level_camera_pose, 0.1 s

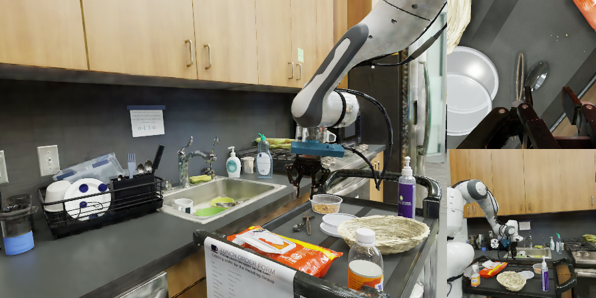R 237 255 821, -12 99 2, -97 -12 20, 37. Camera 377, -1 12 99, 100 6 0
R559564455488599502403488520037

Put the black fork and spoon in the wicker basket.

R567572472499600500408500539036
